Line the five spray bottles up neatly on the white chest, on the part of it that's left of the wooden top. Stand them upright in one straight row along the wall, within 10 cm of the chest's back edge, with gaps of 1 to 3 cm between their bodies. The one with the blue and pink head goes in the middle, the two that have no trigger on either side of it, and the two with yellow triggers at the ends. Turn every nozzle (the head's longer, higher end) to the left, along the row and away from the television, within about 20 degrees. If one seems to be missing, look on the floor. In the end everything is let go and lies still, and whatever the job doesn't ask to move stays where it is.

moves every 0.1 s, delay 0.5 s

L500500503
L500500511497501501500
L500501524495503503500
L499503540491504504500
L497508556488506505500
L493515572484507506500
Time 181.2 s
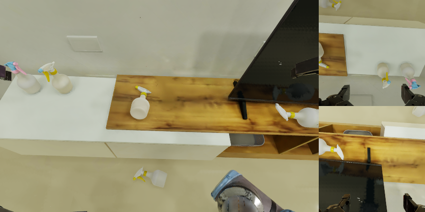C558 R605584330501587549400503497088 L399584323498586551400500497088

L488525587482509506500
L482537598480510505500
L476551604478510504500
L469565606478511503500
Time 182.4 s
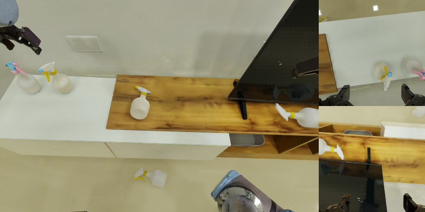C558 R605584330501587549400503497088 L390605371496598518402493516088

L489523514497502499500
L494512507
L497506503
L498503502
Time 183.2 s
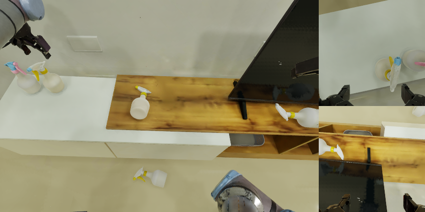C558 R605584330501587549400503497088 L379628389500600504403499524088

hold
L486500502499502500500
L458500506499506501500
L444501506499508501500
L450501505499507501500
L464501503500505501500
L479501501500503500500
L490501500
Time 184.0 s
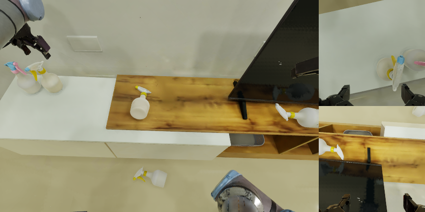C558 R605584330501587549400503497088 L377628390500600504403499525088

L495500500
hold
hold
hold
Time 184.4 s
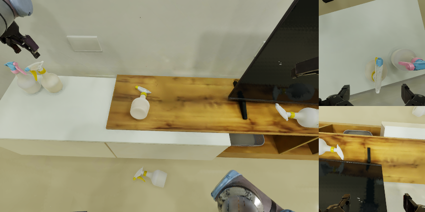C558 R605584330501587549400503497088 L365628391499600503405498531088

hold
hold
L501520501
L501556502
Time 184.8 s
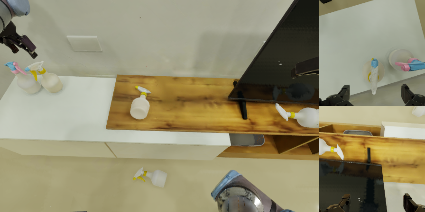C558 R605584330501587549400503497088 L364628391500600503405499531088

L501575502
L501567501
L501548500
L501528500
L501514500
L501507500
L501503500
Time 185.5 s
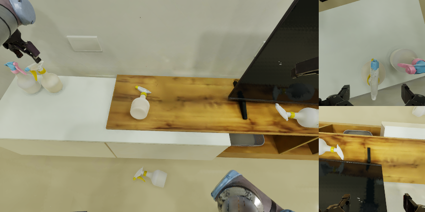C558 R605584330501587549400503497088 L364640392500600503405499531088

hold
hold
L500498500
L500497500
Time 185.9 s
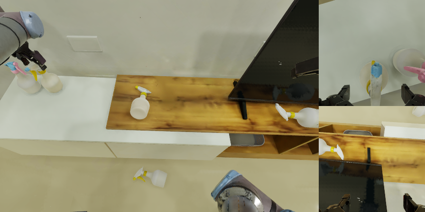C558 R605584330501587549400503497088 L364647392500600503405499531088

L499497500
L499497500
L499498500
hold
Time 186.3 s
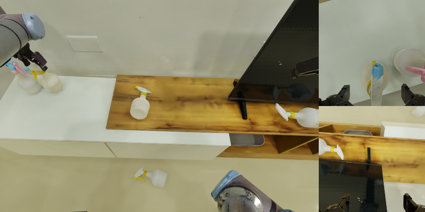C558 R605584330501587549400503497088 L364648392500600503405499531088

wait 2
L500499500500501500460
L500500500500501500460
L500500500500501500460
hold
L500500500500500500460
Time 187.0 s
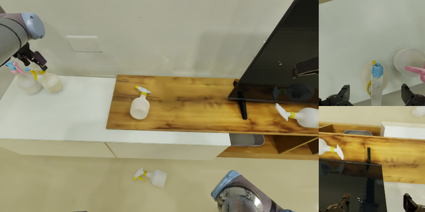C558 R605584330501587549400503497088 L364647392500600503405499531088

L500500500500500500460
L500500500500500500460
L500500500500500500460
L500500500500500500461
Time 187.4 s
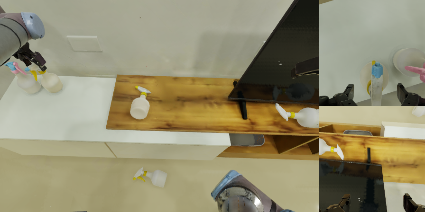C558 R605584330501587549400503497088 L364647392500600503405499532062

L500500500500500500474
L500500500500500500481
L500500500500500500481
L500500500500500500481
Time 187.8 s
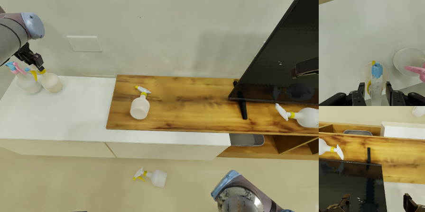C558 R605584330501587549400503497088 L364647392500600503405499532026

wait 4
L500476500
L500452499
L500436483500509501490
L501428467500517501490
L502426453500525501490
L502426443500529501490
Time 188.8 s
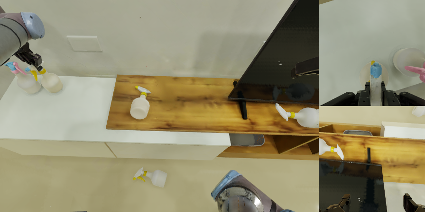C558 R605584330501587549400503497088 L364647392500600503405499532019

L502445454500524501490
L501464467500517501490
L501480481500510500490
L500491490500505500490
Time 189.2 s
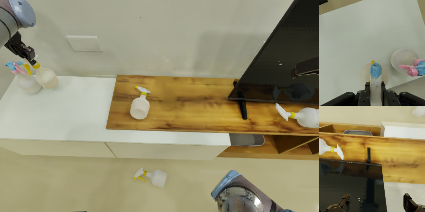C558 R605584330501587549400503497088 L364631387499600503408498540019

L500497495
L500499497
hold
hold
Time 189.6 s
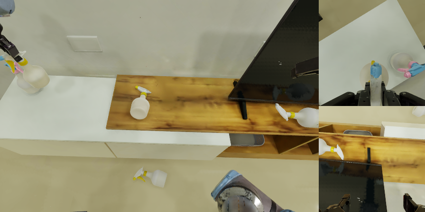C558 R605584330501587549400503497088 L365618377499600504418497557019

hold
hold
hold
L497501500499500500490
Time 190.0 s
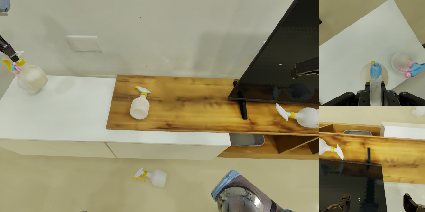C558 R605584330501587549400503497088 L365617376499600504419497558019

L487500496497503500490
L472500490494507499490
L455499482490511498490
L440498473487515496490
L429497463485519493490
L422496455484521490490
L421495449484522488490
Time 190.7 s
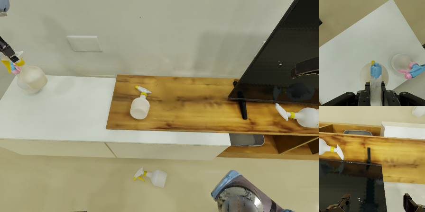C558 R605584330501587549400503497088 L363617375500600502420498559019

L424494446486521486490
L431494447488519486490
L443495453490516487490
L457496463493512489490
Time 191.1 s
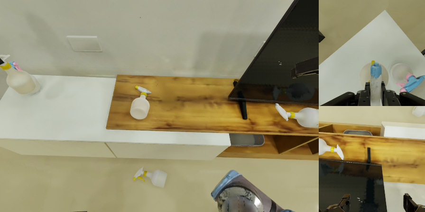C558 R605584330501587549400503497088 L351617369502600493427507568019

L473497476495508493490
L484499486497505495490
L492499493499503498490
L496500497
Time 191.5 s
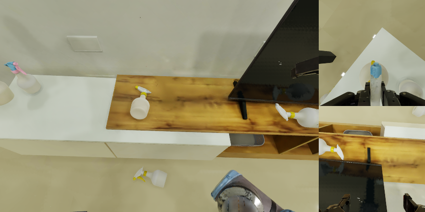C558 R605584330501587549400503497088 L332616357510597480441523577019

L498500499
hold
hold
hold
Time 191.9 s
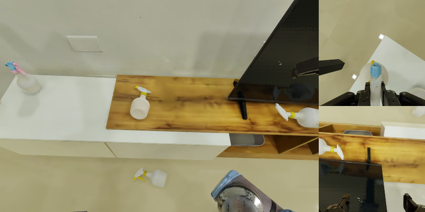C558 R605584330501587549400503497088 L324615349516595474449531581019

hold
L493500503501500502490
L474498510505500508490
L447494519510500517490
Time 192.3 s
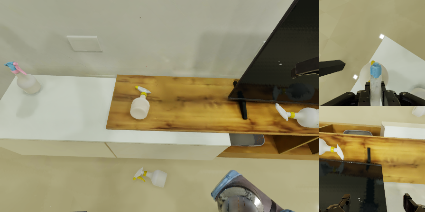C558 R605584330501587549400503497088 L324615349516595474450531581019

L418486529515499527490
L394474534519498535490
L380461535521496540490
L404465527516496532490
L407458522516495532490
L419457516514494528490
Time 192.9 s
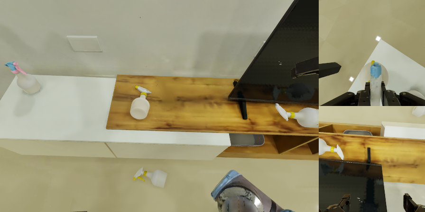C558 R605584330501587549400503497088 L316614352507597479448522583019

L433462511512495524490
L453472507509496517490
L471482504505497510490
L485490502503499505490
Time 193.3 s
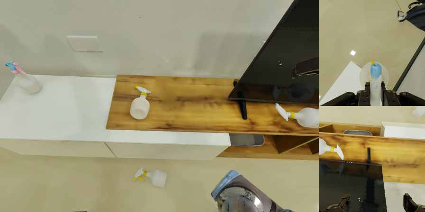C558 R605584330501587549400503497088 L290606359478597494444493582019

L493495501
L497498500
hold
hold
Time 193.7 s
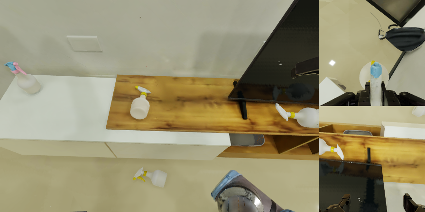C558 R605584330501587549400503497088 L275598362460592501444475579019

hold
hold
hold
hold
